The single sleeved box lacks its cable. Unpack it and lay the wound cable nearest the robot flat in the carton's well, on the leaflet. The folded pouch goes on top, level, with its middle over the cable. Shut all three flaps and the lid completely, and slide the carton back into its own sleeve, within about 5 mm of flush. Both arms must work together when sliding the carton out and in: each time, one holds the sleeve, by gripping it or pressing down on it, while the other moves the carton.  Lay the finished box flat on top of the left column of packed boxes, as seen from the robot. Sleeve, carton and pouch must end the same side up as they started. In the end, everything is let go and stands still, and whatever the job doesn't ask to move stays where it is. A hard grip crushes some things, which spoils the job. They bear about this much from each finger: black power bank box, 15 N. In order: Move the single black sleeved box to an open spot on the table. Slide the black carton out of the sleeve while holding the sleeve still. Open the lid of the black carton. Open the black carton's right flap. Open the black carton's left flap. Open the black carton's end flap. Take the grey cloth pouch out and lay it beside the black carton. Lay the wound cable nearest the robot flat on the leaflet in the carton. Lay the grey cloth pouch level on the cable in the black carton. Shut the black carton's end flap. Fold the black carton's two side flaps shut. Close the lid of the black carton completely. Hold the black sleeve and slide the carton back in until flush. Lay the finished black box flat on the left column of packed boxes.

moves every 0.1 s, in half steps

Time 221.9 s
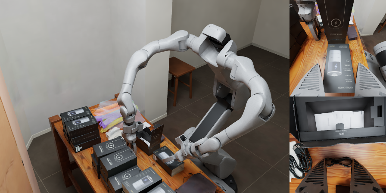C534 R472837581500600500559500420081e489707648 L534816553461575553581501559113e613679500 E500549

hold
hold
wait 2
R497482501e496488502
R496434499e482458516
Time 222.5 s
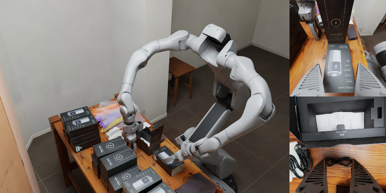C534 R472834582500600500560500420081e488705649 L534816553461575553581501559113e613679500 E500549

R499376497e469424532
R504342498e467404545
R506346499e476410546
R503390499e485438533
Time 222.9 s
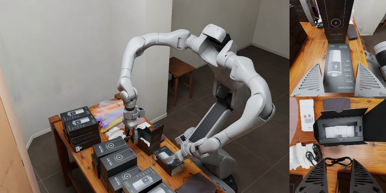C534 R474809584501600501560500420081e483691656 L534816553461575553581501559113e613679500 E500549

R499446497e494470515
R499482494
R499492494
R501494496
R501494496
R501494496
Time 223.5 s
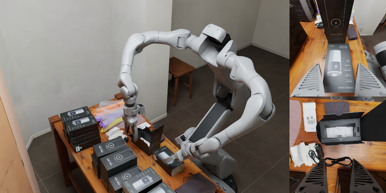C534 R474804584500600500560500420081e483687658 L534816553461575553581501559113e613679500 E500549

R501496496
R501498496
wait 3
R504500501e499494497
R521502505502496501500e499480502
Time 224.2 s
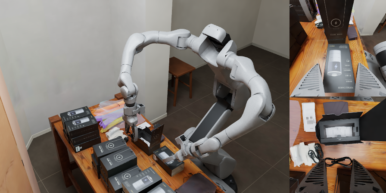C534 R475804584500600500560500420081e483686659 L534816553461575553581501559113e613679500 E500549

R542506516501492503500e497462505
R560506526499490502500e497444515
R565502539499490502500e498434518
R564500551499492502500e501432520
